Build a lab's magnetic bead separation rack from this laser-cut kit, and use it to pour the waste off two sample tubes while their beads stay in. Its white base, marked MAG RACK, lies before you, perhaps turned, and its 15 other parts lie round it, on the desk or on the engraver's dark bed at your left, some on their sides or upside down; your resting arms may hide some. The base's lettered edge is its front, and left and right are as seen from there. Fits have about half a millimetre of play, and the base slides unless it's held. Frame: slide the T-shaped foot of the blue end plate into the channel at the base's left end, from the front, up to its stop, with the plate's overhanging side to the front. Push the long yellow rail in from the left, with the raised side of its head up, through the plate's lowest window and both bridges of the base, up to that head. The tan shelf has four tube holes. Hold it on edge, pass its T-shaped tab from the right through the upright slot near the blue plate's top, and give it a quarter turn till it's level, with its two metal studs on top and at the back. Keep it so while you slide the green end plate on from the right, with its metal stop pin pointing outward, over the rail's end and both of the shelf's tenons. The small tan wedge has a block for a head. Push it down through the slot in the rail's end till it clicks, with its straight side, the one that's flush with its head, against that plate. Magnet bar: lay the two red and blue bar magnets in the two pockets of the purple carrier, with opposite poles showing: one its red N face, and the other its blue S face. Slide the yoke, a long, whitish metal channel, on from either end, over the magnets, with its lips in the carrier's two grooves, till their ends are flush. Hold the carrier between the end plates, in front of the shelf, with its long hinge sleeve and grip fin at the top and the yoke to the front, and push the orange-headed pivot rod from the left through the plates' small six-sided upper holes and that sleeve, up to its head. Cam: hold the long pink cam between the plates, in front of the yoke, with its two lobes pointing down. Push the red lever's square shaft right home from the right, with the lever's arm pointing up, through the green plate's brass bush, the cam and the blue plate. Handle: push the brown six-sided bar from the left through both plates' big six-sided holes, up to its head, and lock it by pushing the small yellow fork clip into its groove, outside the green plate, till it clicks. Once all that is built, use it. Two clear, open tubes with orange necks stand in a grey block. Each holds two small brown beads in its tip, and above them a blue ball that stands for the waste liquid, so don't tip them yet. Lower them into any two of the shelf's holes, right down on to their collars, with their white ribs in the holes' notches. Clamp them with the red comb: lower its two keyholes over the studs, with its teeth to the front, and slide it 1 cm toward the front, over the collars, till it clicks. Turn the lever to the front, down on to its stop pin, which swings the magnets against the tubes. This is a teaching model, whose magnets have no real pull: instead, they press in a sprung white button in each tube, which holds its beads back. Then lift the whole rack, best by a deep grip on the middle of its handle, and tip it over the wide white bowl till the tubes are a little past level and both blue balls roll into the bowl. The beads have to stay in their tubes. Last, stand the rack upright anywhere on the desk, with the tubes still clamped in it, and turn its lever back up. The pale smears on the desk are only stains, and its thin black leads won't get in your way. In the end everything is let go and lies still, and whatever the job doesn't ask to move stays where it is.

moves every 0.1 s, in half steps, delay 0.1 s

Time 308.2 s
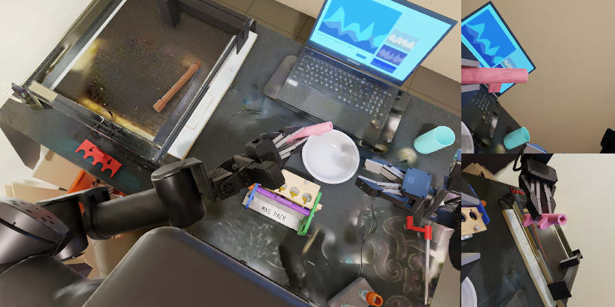C574 R577662286417535544555538574054e594627183 L542654307583511554543548424019e414653252

R534524484488484468500
R535524486488486468500
R534526484486486469500
R534526484485486467500
R534526484487486466500
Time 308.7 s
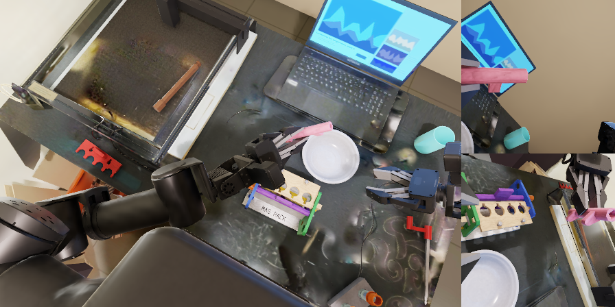C574 R585669281427562526555532578054e598620187 L542654307583511554543548424019e414653252

R533524485489484467500
R531524486489484467500
R531526486488486468500
R531526486488486468500
R531526486489486467500
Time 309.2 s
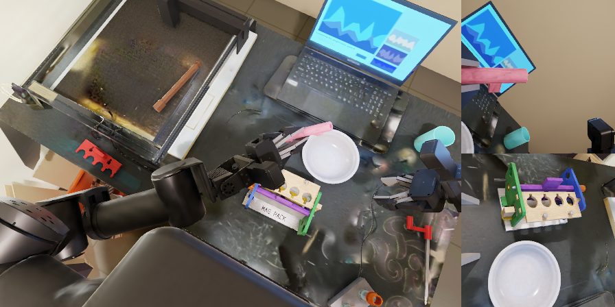C574 R594677276447584509553524582054e600616191 L542654307583511554543548424019e414653252

R531526486489486467500
R532528483489486467500
R531528486489488467500
R531530486489488467500e506484511
R529530487491486466500e506486511
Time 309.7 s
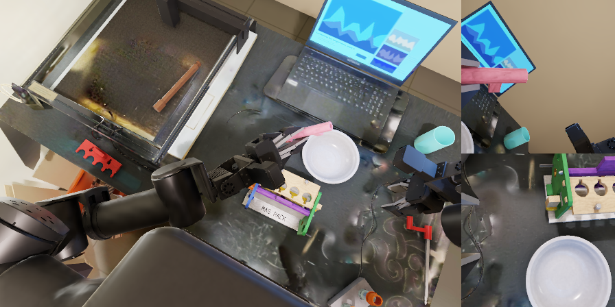C574 R602684273472596497550518585054e601614193 L542654307583511554543548424019e414653252

R534530484490486464500
R533530485491488466500
R529532487491488466500
R529534487491486466500
R529536487493486465500
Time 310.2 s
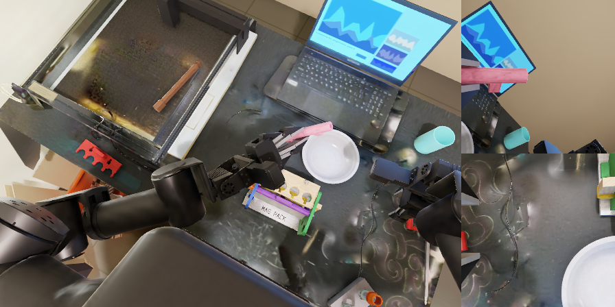C574 R612693268507599486543509590054e601614196 L542654307583511554543548424019e414653252

R531536486493488465500
R529538487493488465500
R534538487493488465500
R534542484494488467500
R534544482494486467500
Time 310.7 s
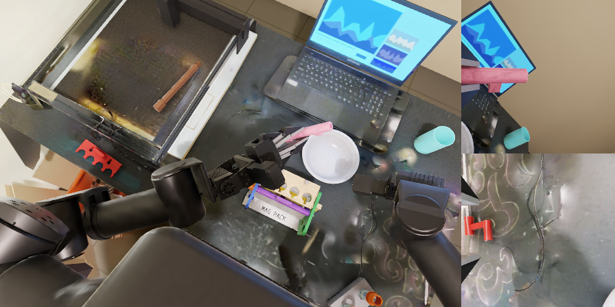C574 R620700266538591484535502593054e599617198 L542654307583511554543548424019e414653252

R532546479492488468500
R528544481494490472500
R522534486496492480500
R518528488496494484500
R518522491498496488500
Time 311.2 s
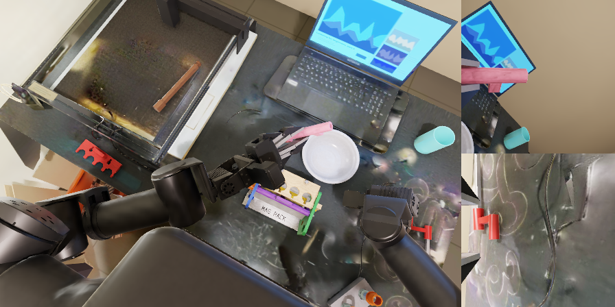C574 R628710262562577485526498597054e594623201 L542654307583511554543548424019e414653252

R513520491497496490500
R512516493497496490500
R509514495498496492500
R506512494
R507510496500498496500
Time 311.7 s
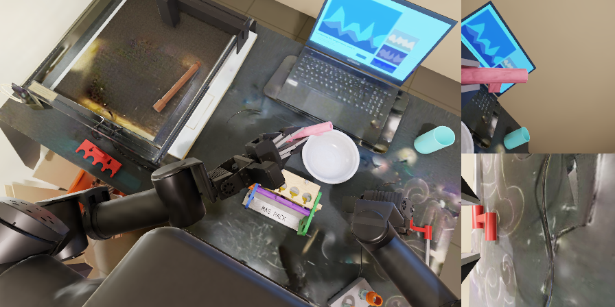C574 R632714261569571487522497598054e591626203 L542654307583511554543548424019e414653252

R507510496499498494500
R506510494499498494500
R506508494
R505506497
hold
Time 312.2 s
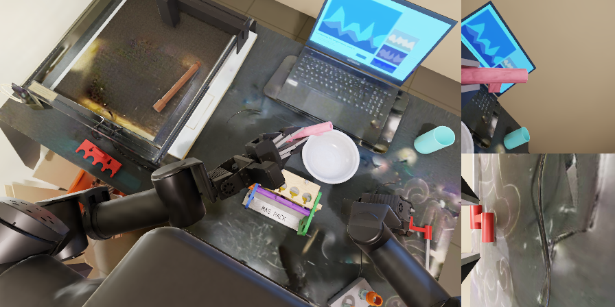C574 R633716261572568487520497598054e590628203 L542654307583511554543548424019e414653252

hold
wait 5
R503506496
R506514494
R504512495
R505510497
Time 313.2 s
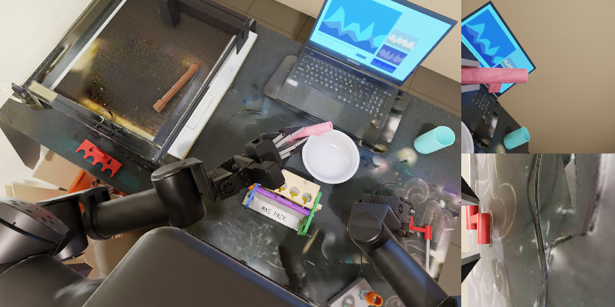C574 R634718260572568487520497598054e589628203 L542654307583511554543548424019e414653252

R511510499
R512510498
R510508497
R508506498
R508506498
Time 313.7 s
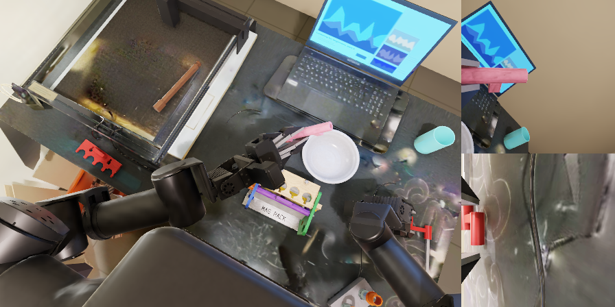C574 R636720260572568487520497598054e588629204 L542654307583511554543548424019e414653252

R506506499
R504506498
R506506499
R504504500500498500460
R502500499500500500460
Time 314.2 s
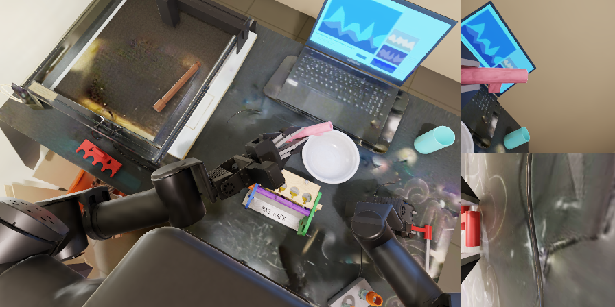C574 R638722259572568488520497598048e588630205 L542654307583511554543548424019e414653252

R499500498500500500460
R499500498500500500462
R499500498500500500462
R500500500500500500462
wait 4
R499470498
R499440498
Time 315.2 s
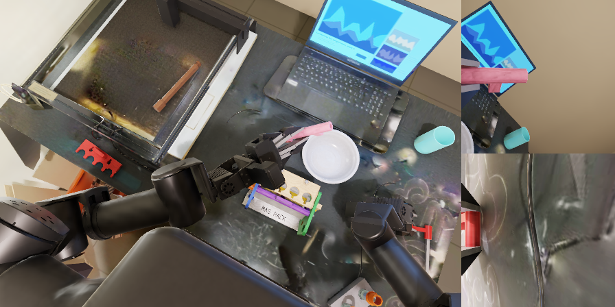C574 R638721259572568487520497598039e589629203 L542654307583511554543548424019e414653252

R506408506512488493490
R506394511523476488490
R500396500525472487490
R498396496524472485490
R497396490527476490490
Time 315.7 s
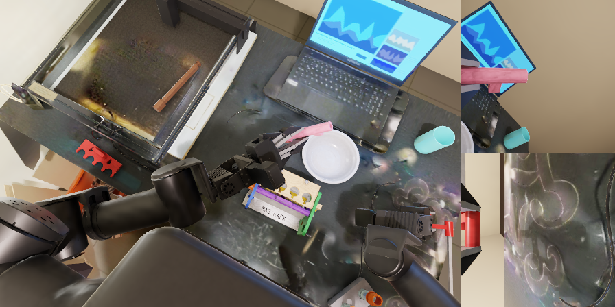C574 R638698260578562509503481598039e599617189 L542654307583511554543548424019e414653252

R498398488529478496490
R498406483529492507490
R497416477528506519490
R495428482527512524490
R497442481523516526490
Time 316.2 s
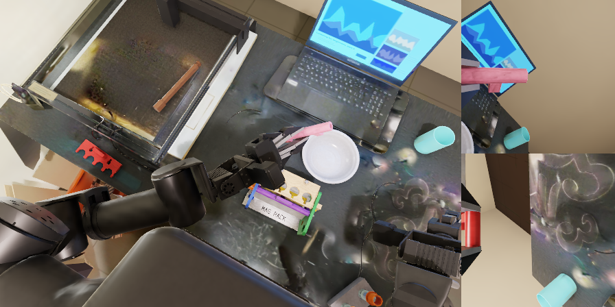C574 R637675256573561531498457590039e605603170 L542654307583511554543548424019e414653252

R496452484524516524490
R494458485524518524490
R493468483523518526490
R495470487524518524490
R497474486526518523490
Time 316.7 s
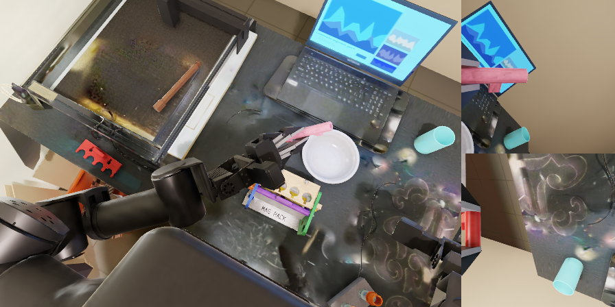C574 R635666251562571533525442578039e605593161 L542654307583511554543548424019e414653252

R493478488526518523490
R497478486525520521490
R496480488525520521490
R499480489526520520490
R500482491527520517490
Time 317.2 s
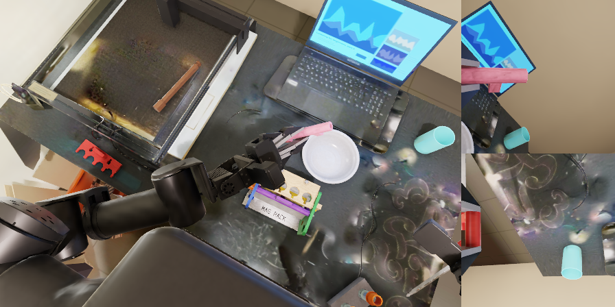C574 R633664247552576539551436557039e603584154 L542654307583511554543548424019e414653252

R502486490527520517490
R501490488526522518490
R502494483525524516490
R500496487526524515490
R500500482526524515490
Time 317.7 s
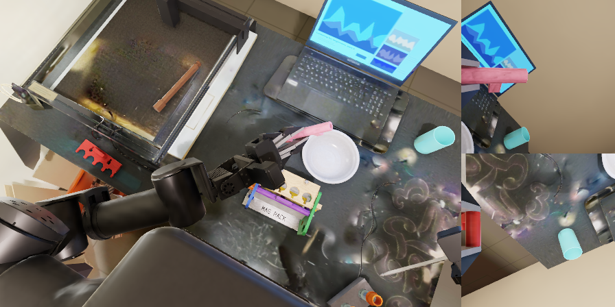C574 R631662244547574547570435532039e600578148 L542654307583511554543548424019e414653252

R500502482526524515490
R496508480524524515490
R494510480524526515490
R492514481525526514490
R493516479525526514490
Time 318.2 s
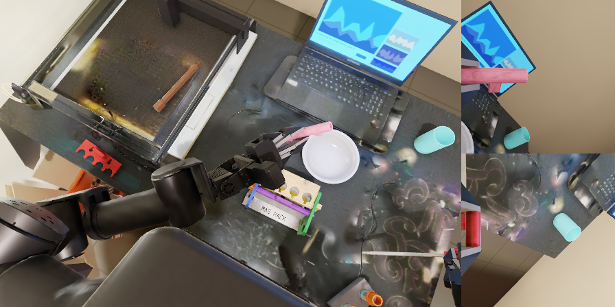C574 R629663241548569554582443499039e597575143 L542654307583511554543548424019e414653252

R490524476525526514490
R487528475524528512490
R480538475523528513490
R475544475523526513490
R470558473518518522490
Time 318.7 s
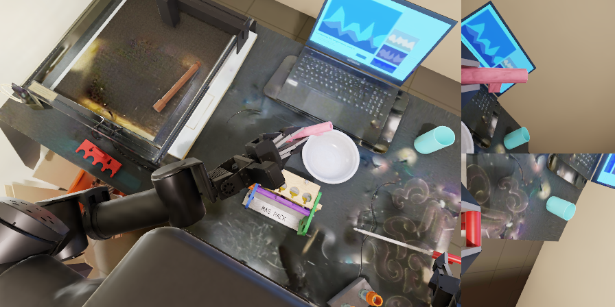C574 R626669236556559558583458462039e596576141 L542654307583511554543548424019e414653252

R465566473516512530490
R467568477511506530490
R466570482506500528490
R472560485503498523490
R472556490502496521490
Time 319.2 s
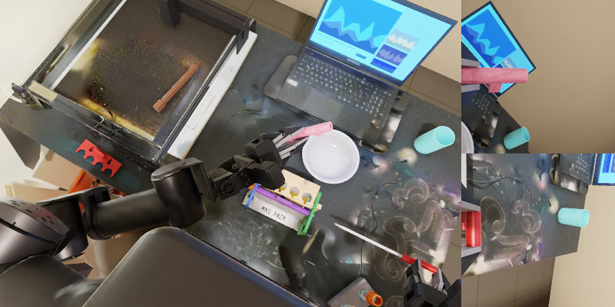C574 R617684232545565562587485453039e598582145 L542654307583511554543548424019e414653252

R473554492500496518490
R477548494499496514490
R480538497500496513490
R485530497499498512490
R489522497499498507490
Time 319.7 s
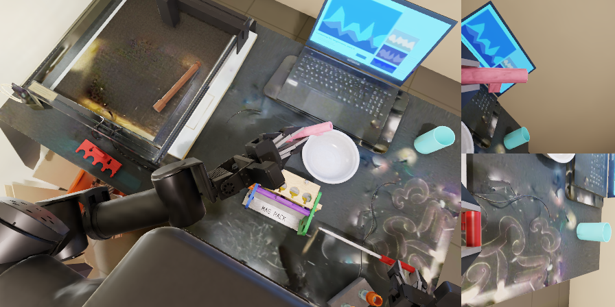C574 R612695231534569564590498456039e600586148 L542654307583511554543548424019e414653252

R488512502
R487508505
R485506506
R488502507
R488502507
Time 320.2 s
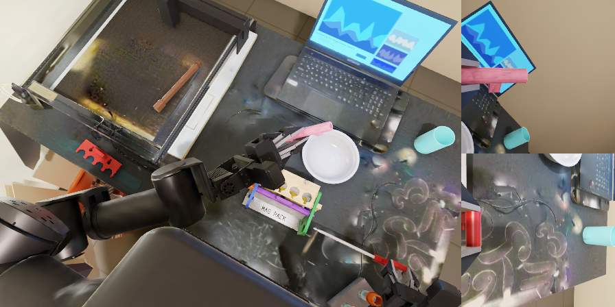C574 R609698231531571564590500456039e601589150 L542654307583511554543548424019e414653252

R488502507
R487502505
R488502504
R493502504
R495500503
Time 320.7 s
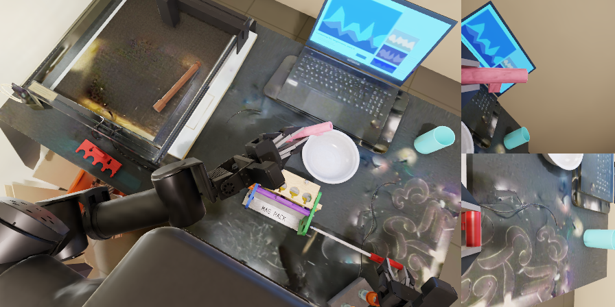C574 R607699232531571564590500456039e601590151 L542654307583511554543548424019e414653252

hold
hold
L503496494e499498507
L512486471497504499490e500496525
L521480441494508501490e499490546
L521482416494512506490e502484563
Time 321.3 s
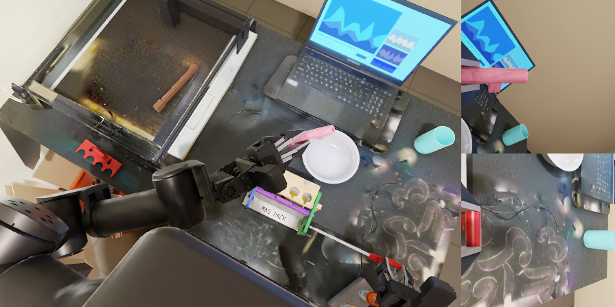C574 R606699232531571564590500456039e601590151 L544653303584513553543546422019e414652256

L510492400496516514490e500480572
L492508396497516520490e497474572
L476518404501516522490e496472565
L470522426504514520490e496476552
L477514456505510513490e495482534
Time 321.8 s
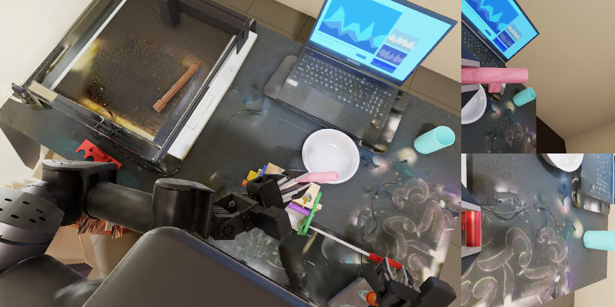C574 R606699232531571564590500456039e601590151 L542656280586528543526548416019e414647270

L489504483504506507490e499492514
hold
hold
hold
hold
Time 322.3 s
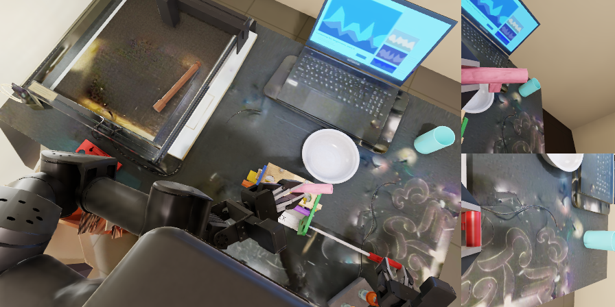C574 R606699232531571564590500456039e601590151 L539657276586531540521550416019e414645275

L503510494501502502490e508500502
L514534475502508512490e527500517
L520566453506514524490e554496533
L519584442512522532490e573488547
L508598446522526541490e582478556
L494598467531526542490e586470559
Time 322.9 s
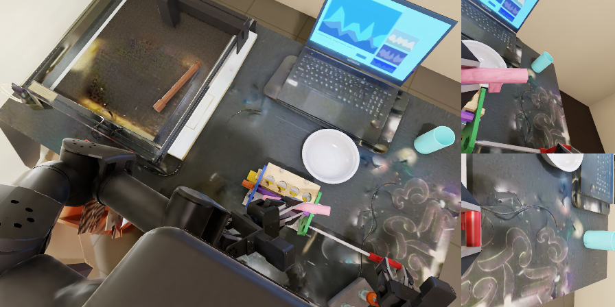C574 R606699232531571564590500456039e601590151 L541673266582547533500557418019e423644281

L485586490534526539490e578464554
L481568510533520532490e562466544
L486538516524512519490e542476528
L498512508511506508490e518488513
hold
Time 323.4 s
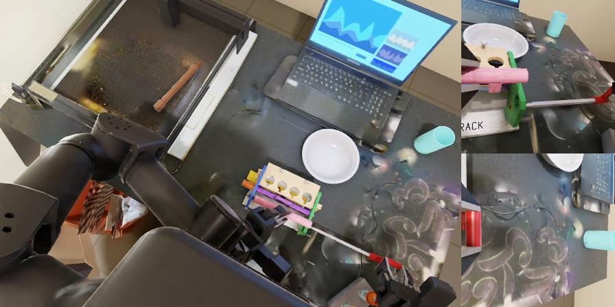C574 R606699232531571564590500456039e601590151 L537690264573561532471570435019e438637291

hold
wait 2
L497506499
L497508499
L498508501499500498490
L496508502
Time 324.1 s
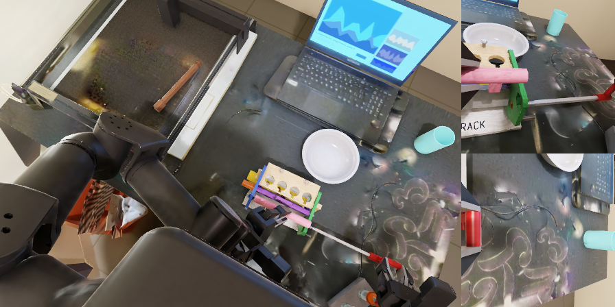C574 R606699232531571564590500456039e601590151 L537691264572561533469571436019e439637291

L495510503
L496508502
L499508503
L501510502
L500510500
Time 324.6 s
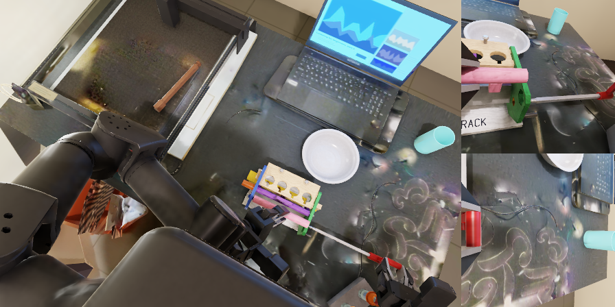C574 R606699232531571564590500456039e601590151 L537693264573561532470570436019e438637292

L500506500
L497502499e503492510
L494502501e501490511
L495500507
L497504506
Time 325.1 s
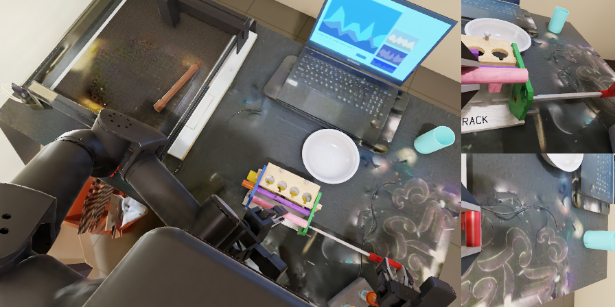C574 R606699232531571564590500456039e601590151 L536695265573561532470571436019e438636293

L498506501
L498510501
L498508501
L500508500
L502510499501498502490
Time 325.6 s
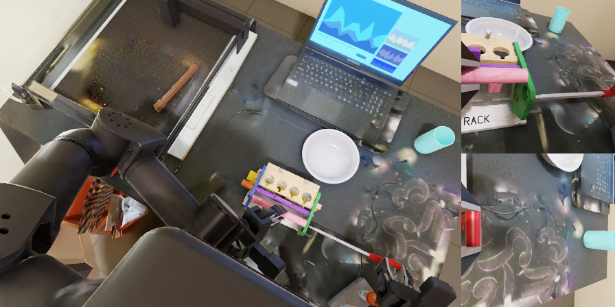C574 R606699232531571564590500456039e601590151 L536696265573560532470571436019e438636293

L501512497
L501510497
L502506499e509496504
L501506497e509496504
L503506501
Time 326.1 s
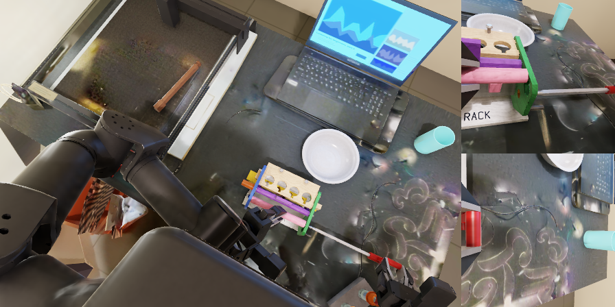C574 R606699232531571564590500456039e601590151 L536699265572561533470570436019e439636292

L503508501
L502508499
L502506499
L502508499
L502508499
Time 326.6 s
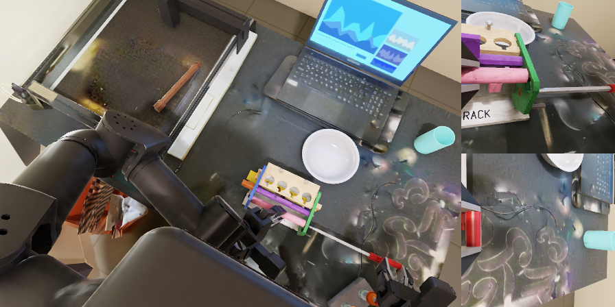C574 R606699232531571564590500456039e601590151 L536700265572561533470571436019e440636292

L499510498
L498510496
L498508496
L501508497
L501508497
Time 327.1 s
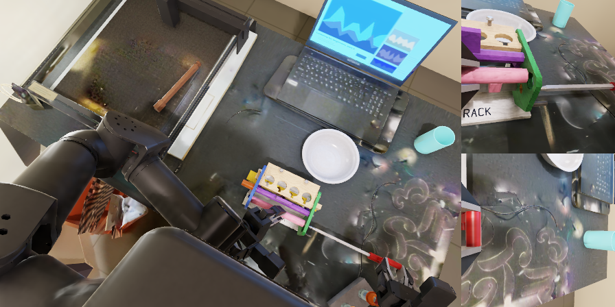C574 R606699232531571564590500456039e601590151 L536702265572561533470571436019e440636292

L500510496
L500510496
L501508497
L499508498
L499510498
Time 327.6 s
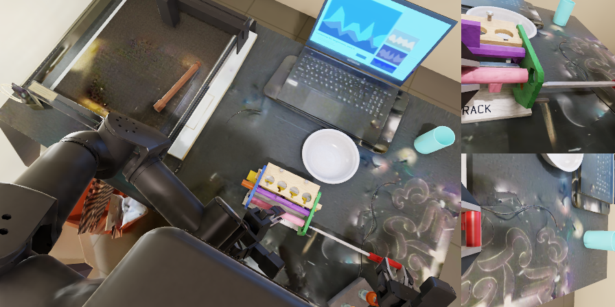C574 R606699232531571564590500456039e601590151 L536704265572561533470571436019e440637291

L498510496
L500510496
L501508497
L501508497
L502508499
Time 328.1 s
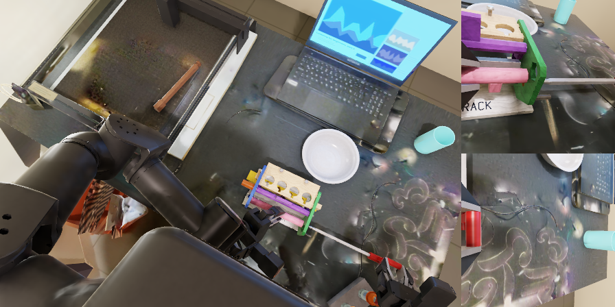C574 R606699232531571564590500456039e601590151 L536707265572561533470571436019e440637291

L500510500
L500508500
L499508498
L502508499
L502510499
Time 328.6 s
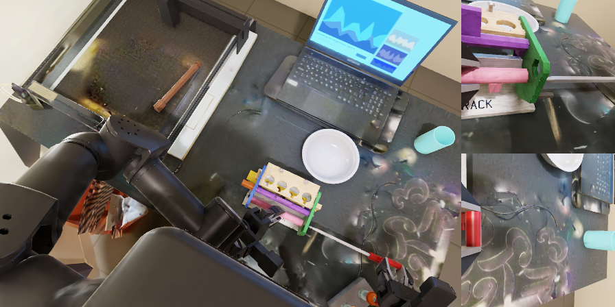C574 R606699232531571564590500456039e601590151 L536709266572561533470571436019e440637291

L502508499
L500506500
L500506500
L501506502
L501504502
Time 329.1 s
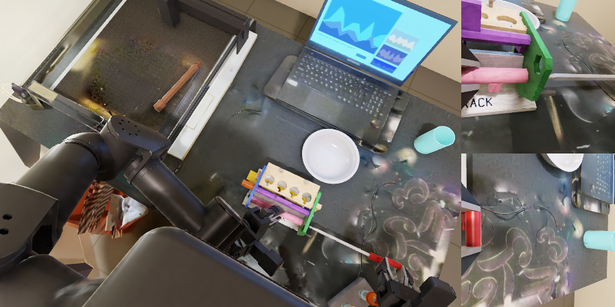C574 R606699232531571564590500456039e601590151 L537710266572561533470571436019e440638291

hold
hold
hold
L502500499501502502490
hold
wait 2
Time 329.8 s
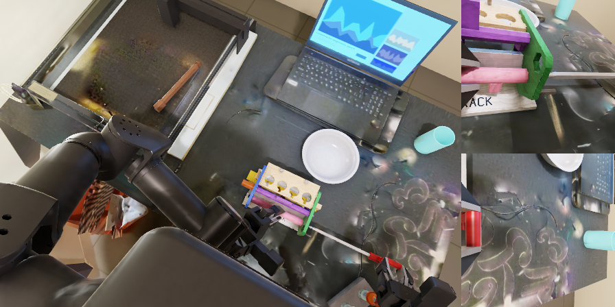C574 R606699232531571564590500456039e601590151 L537711266572561533469571436019e441637291

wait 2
R500498500497502499490
R498496501
R496494505
R494496506
R492498506
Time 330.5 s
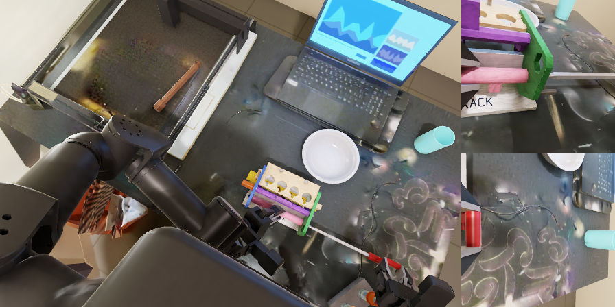C574 R605699232532571563590499455039e601590151 L537711266572561533469571437019e441637291

R490500507
R490500507
R491500505
R491500505
R488500504
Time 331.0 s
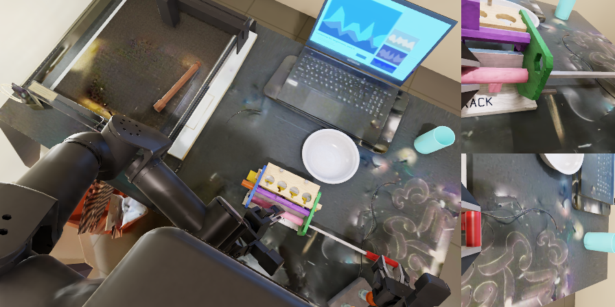C574 R604698233532571563589499455039e601590151 L537711266572561533469571437019e441637291

R488500504
R488502504
R488502504
R488500504498498501490
R488500504497492504490
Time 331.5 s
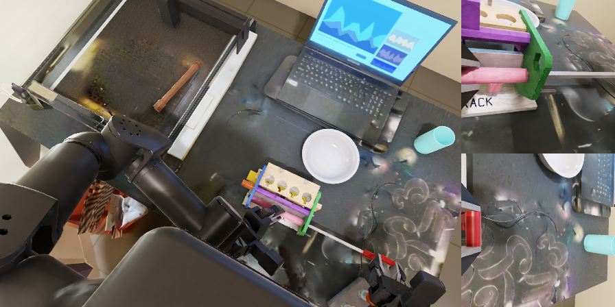C574 R601698234532571562589499455039e601591152 L537711266572561533469571437019e441637291

R487500505501490506490
R488500504504502503490
R488502507500510496490
R484502508497504495490
R484498504500494504490
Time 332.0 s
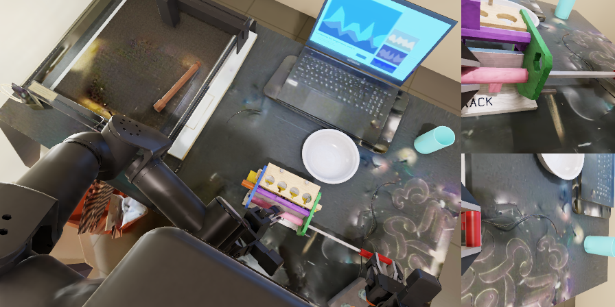C574 R600698235533571562589499455039e601592153 L537711266572561533469571437019e441637291

R479494502504488512490
R485494501502498504490
R489498506500508496490
R486502508500506496490
R482500505500498504490
